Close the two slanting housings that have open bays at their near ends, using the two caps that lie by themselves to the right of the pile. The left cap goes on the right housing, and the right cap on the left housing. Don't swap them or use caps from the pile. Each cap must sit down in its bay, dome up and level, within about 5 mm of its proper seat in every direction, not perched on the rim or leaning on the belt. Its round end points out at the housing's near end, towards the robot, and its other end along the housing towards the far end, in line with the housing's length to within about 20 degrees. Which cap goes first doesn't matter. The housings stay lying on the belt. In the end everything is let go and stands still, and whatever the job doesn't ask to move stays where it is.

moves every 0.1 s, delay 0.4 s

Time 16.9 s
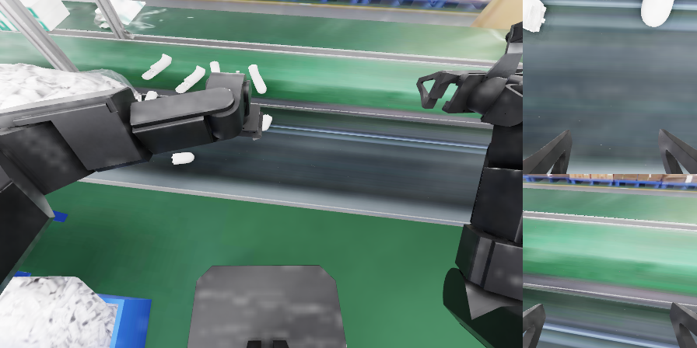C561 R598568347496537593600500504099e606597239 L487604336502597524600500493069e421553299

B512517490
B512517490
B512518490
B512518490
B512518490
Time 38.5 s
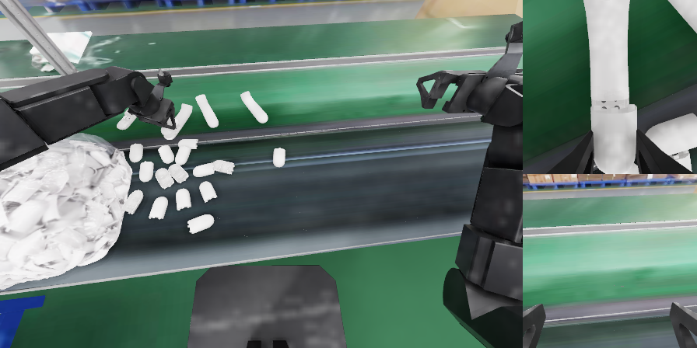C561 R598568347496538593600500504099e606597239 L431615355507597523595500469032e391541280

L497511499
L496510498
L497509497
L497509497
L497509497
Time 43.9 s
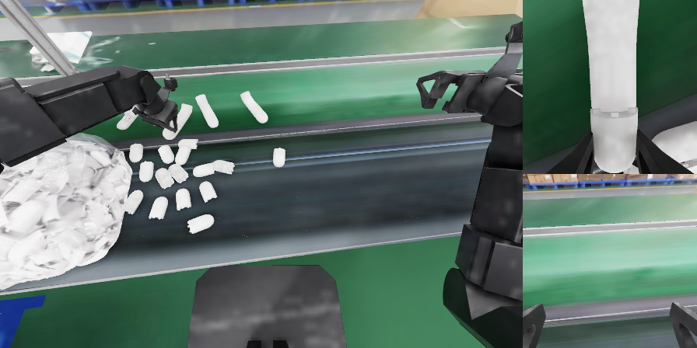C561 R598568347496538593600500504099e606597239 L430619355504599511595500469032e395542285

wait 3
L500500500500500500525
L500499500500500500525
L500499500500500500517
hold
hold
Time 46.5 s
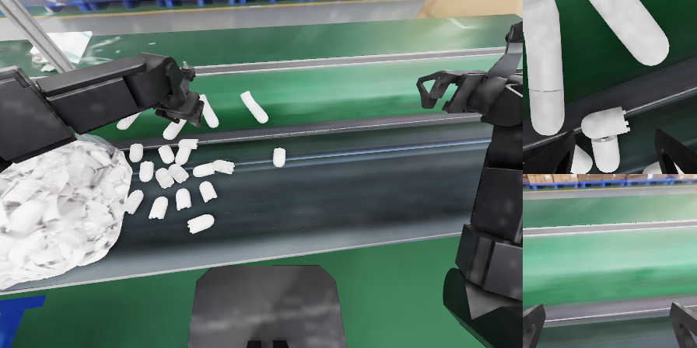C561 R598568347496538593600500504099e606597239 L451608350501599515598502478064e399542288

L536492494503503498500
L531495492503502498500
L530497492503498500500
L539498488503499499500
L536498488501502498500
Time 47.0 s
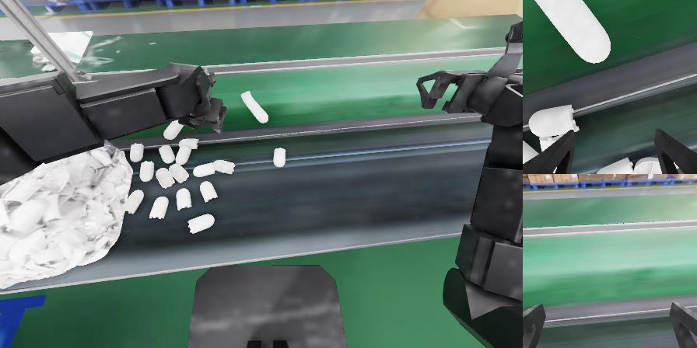C561 R598568347496538593600500504099e606597239 L466609346502598518598501482064e407544294

L531499489501501499500
L529499491503497500500
L539500488503499499500
L533500488
L528500489501501499500
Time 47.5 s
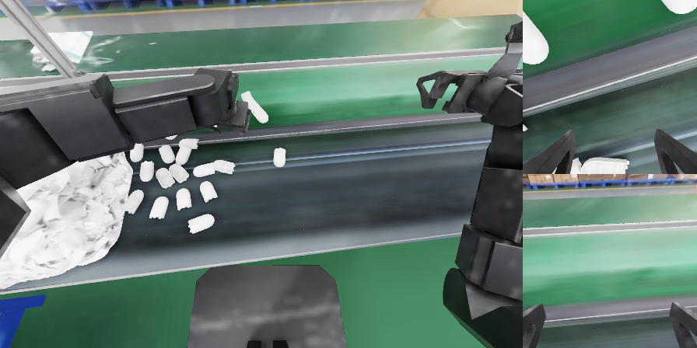C561 R598568347496538593600500504099e606597239 L481608343503598522599500486064e417548299

L528499491502497500500
L539500488502498499500
L532500490
L522503493502499500500
L516505497502495501500
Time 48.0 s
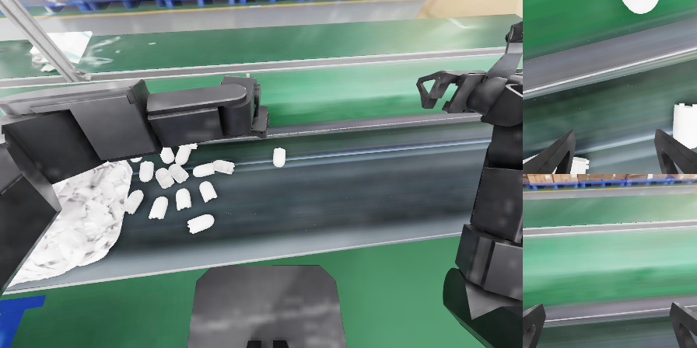C561 R598568347496538593600500504099e606597239 L493608340501597525600501491064e428550303

L523506494501497500500
L521504494
L509507498
L503510501
L503512500
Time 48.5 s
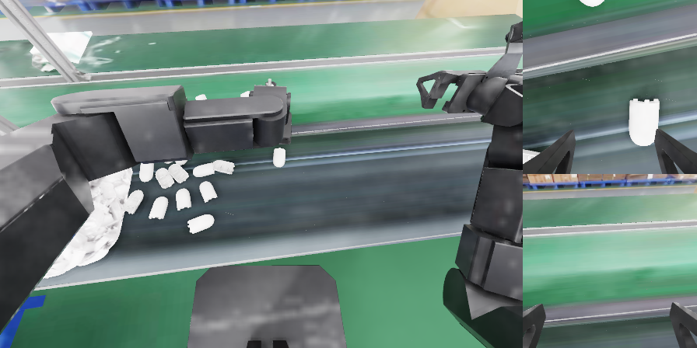C561 R598568347496538593600500504099e606597239 L507609336502596528600500495064e440553305

L505510499
L506506499
L503504501
L502505501
L502506501
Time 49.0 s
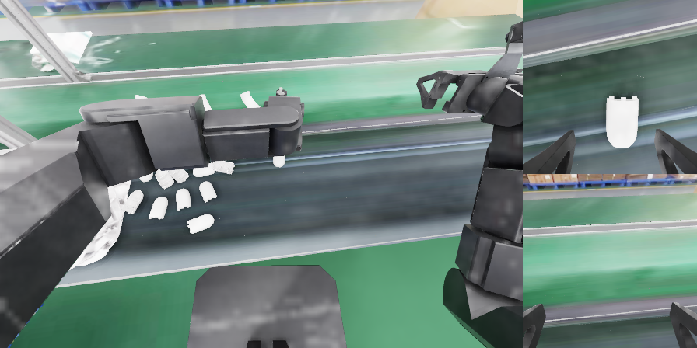C561 R598568347496538593600500504099e606597239 L513613334502596528600500495064e446557305

L503507500
L502504501e502509496
Le501506497
hold
L500498501
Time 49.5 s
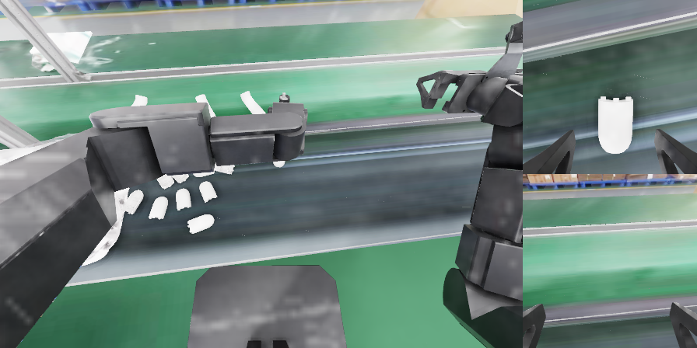C561 R598568347496538593600500504099e606597239 L514616334501596528600500495064e448559304

L500497502
L500497502
L500498502
hold
hold
hold
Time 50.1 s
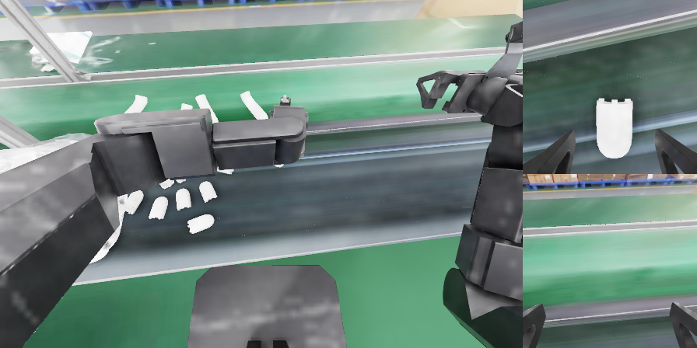C561 R598568347496538593600500504099e606597239 L515617334501596529600501494064e448561303

L500503500501500500496
L499508499
L499512498500500500492
L498513496499500500495
L498510498
L499507499
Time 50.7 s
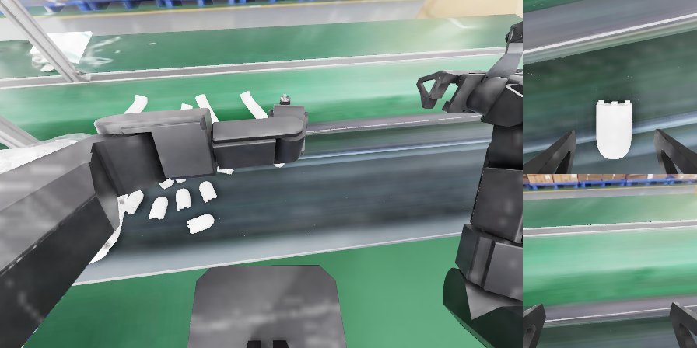C561 R598568347496538593600500504099e606597239 L515617334501595530600500495062e448562303

L498508499
L498509500e499513492
L499508499e499512492
L499508496499499500495
L500503498500500500495
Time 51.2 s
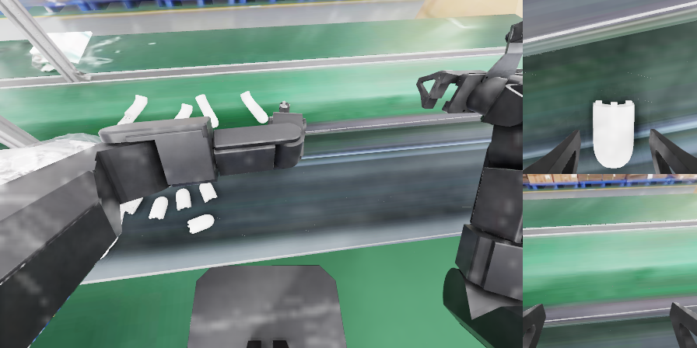C561 R598568347496538593600500504099e606597239 L515621333502596529600500494055e448565301

L501500499500501500490
L501500499500500500490
L501500499500500500490
L501500499500500500490
L501501499500500500490
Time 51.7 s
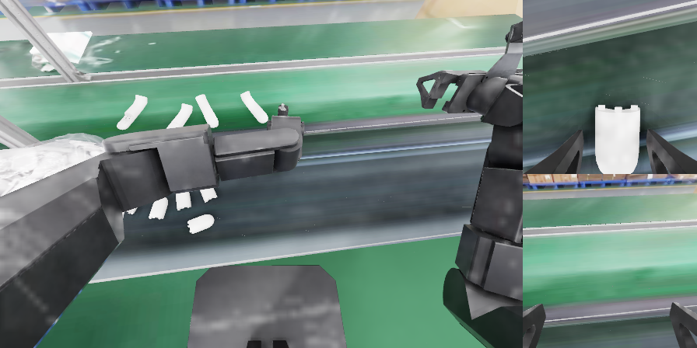C561 R598568347496538593600500504099e606597239 L514623334501595530600500495049e448568299

L500501499500500500490
L500501499500500500490
L500501499500500500495
L500501499500500500495
L500501499500500500495
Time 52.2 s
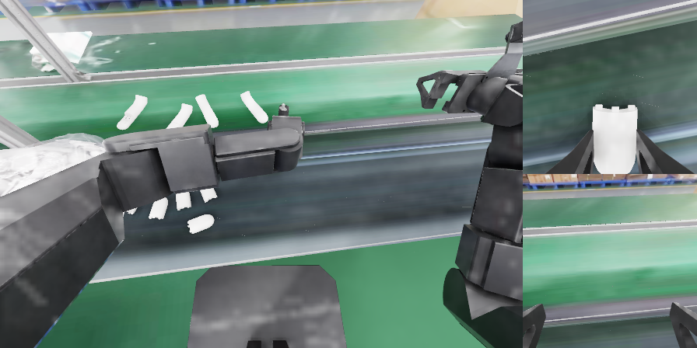C561 R598568347496538593600500504099e606597239 L514623334502595530600500494032e448568299

L500501499500500500505
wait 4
L499497499
L497493499
L493481501
L492469504
L479460512503502500500
L470457516504502500500
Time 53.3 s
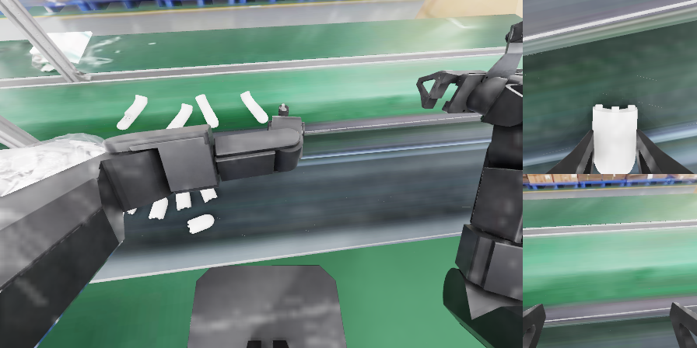C561 R598568347496538593600500504099e606597239 L514623333501595530600500495032e447567300

L461471514502502500500
L462482512502503500500
L462488510
L477489507
L477490507501501500500e477486497
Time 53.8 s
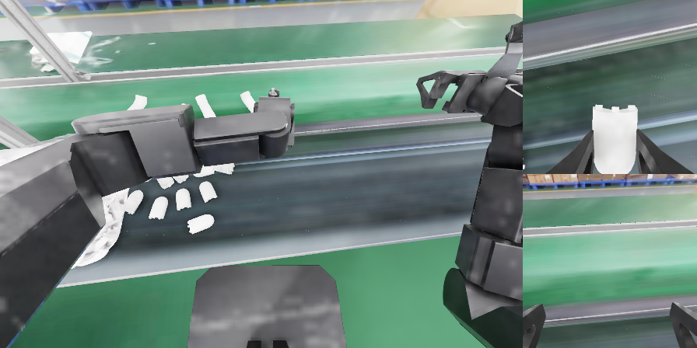C561 R598568347496538593600500504099e606597239 L506612335502596529600500495032e440560302

L474490508501503499500e472484495
L462486514503503500500
L468488512
L474487511
L476487510502503499500
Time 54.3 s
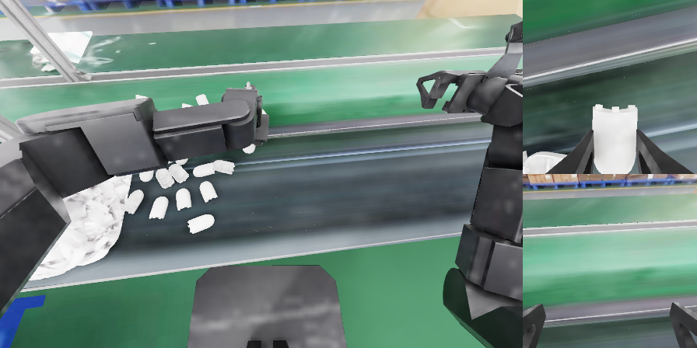C561 R598568347496538593600500504099e606597239 L492611337502596527600500492032e426556299

L464486513
L468489512
L473489511501500500500
L474490511
L460488515
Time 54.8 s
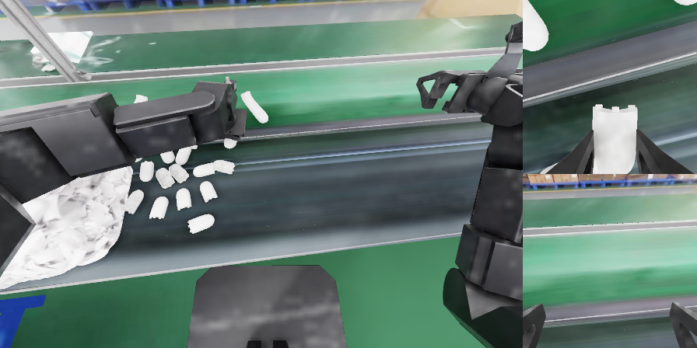C561 R598568347496538593600500504099e606597239 L477610340503596527599500488032e413553295

L465490513502498501500
L469490513
L469490513
L459489516502500500500
L464490514
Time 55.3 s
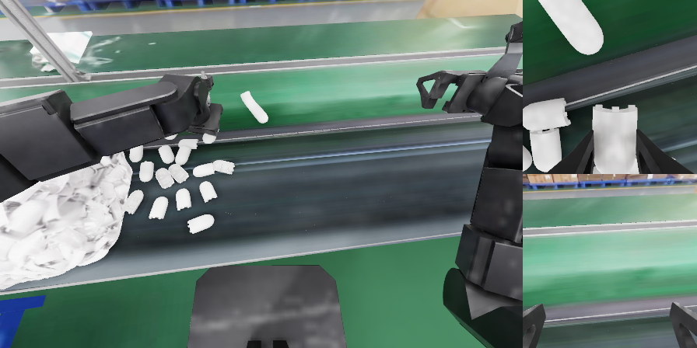C561 R598568347496538593600500504099e606597239 L463608343503596527599500487032e402549288

L466490514502498501500
L469489514
L459487516
L463488514502497501500
L466487515
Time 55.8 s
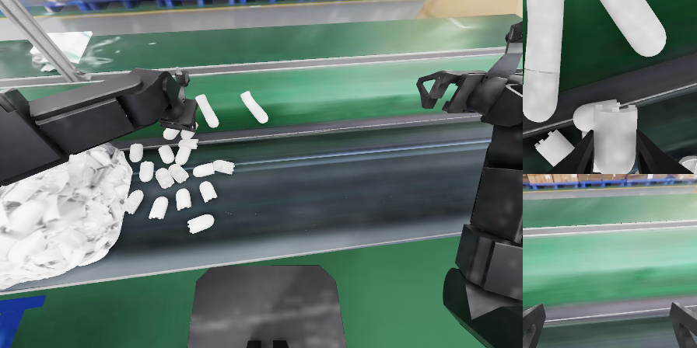C561 R598568347496538593600500504099e606597239 L450608346504596526599500485032e394545282

L467488514502500500500
L459487517502499500500
L464487514502497501500
L464487514502497501500
L466487514502501500500e492495491
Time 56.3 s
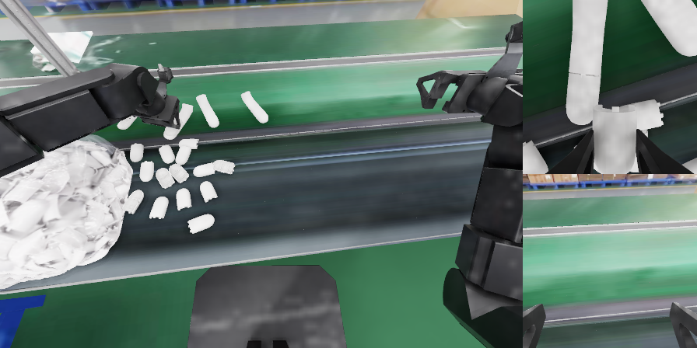C561 R598568347496538593600500504099e606597239 L437608349505597525598500481032e389542278

L457487516e492494491
L463489512502496501500
L464495508
L466493510501501501500
L457492512
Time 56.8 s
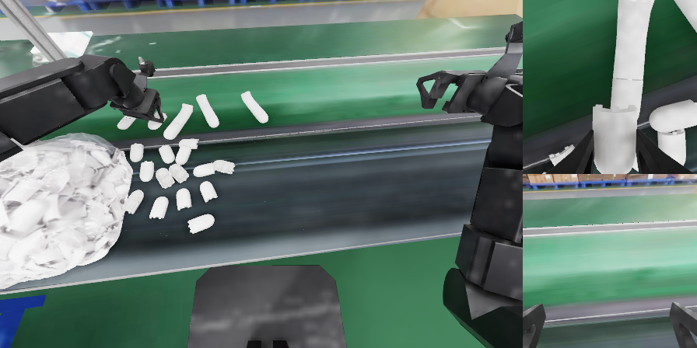C561 R598568347496538593600500504099e606597239 L424605354507596526598499478032e386540274

L465489511502497501500
L464488512502498501500
L465490512
L459489514
L462495513501497500500
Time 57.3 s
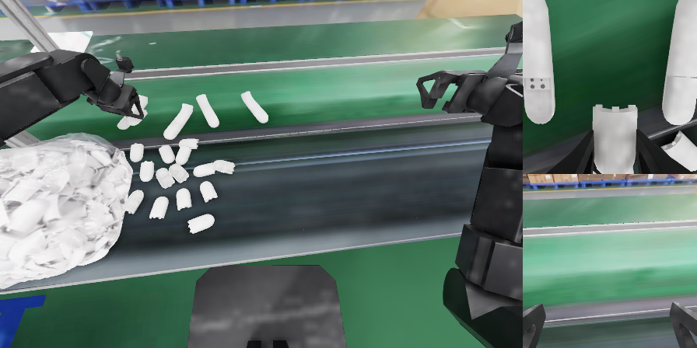C561 R598568347496538593600500504099e606597239 L409605356506597525598500478032e384538272

L470499511
L476500510
L488503508
L494504507e505505504
L498505505
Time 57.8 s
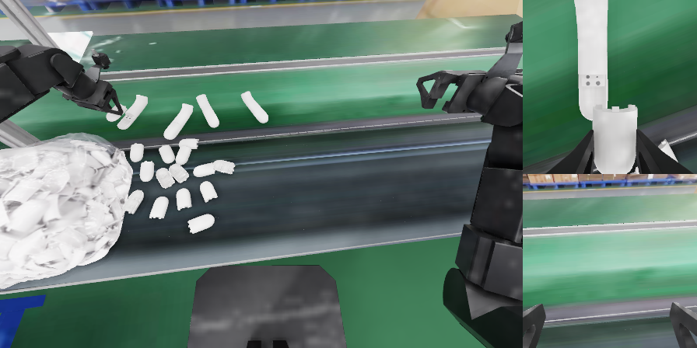C561 R598568347496538593600500504099e606597239 L393605359506597525597500477032e384536272

L500505504
L499505502
L498503502
L499504502
L499505502
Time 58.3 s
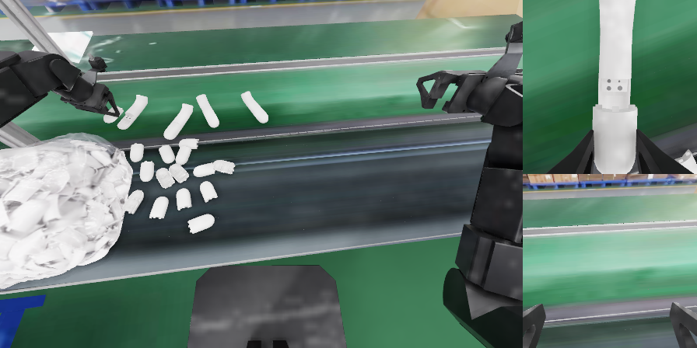C561 R598568347496538593600500504099e606597239 L389609361506596526598500478032e386538275

L499505502
L498502501
L499499501
L499498501
L499498501
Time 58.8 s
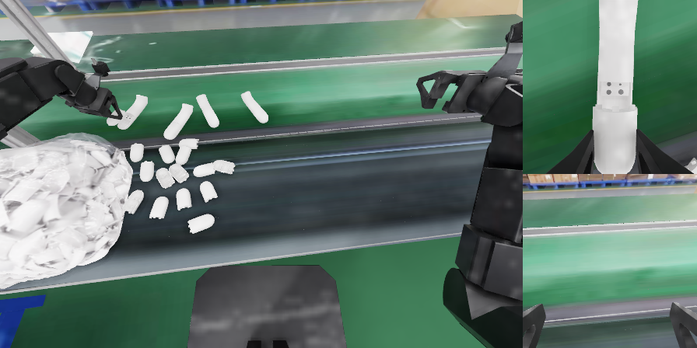C561 R598568347496538593600500504099e606597239 L389612362506596526598499479032e387539276

L499498501
L499497501
L499497501
L499497502
L499497501
L499498501
hold
L499498501
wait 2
L500502502500501501500
L501504503
L503506504
L504506505500501500500
L504508504
L502505502
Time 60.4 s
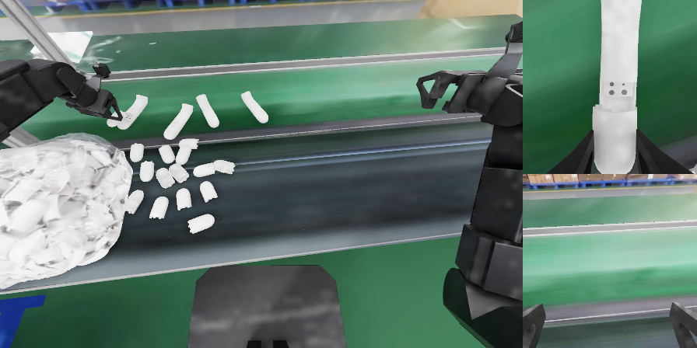C561 R598568347496538593600500504099e606597239 L388613362505596526598501478032e387540276

L502505502500501500500
L502506502
L502506502
L502503501
L502502500
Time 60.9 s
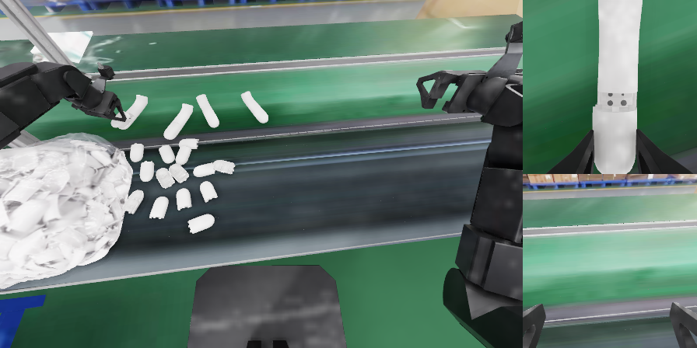C561 R598568347496538593600500504099e606597239 L389616363506596527597500478032e389541278

hold
hold
hold
hold
hold
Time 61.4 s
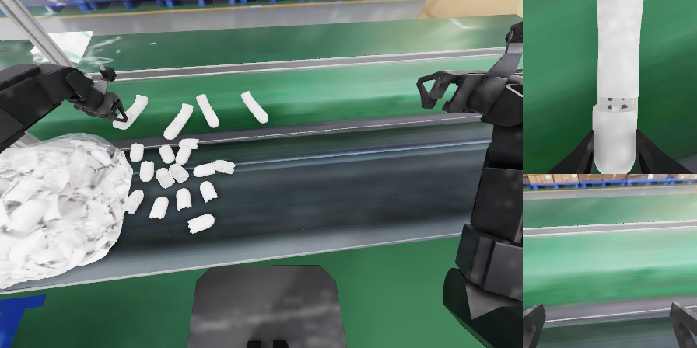C561 R598568347496538593600500504099e606597239 L389617364506596527597500477032e390541279

L502501501
L503502503
L502503504
L501502504
L500501504
L499500504
L499499503
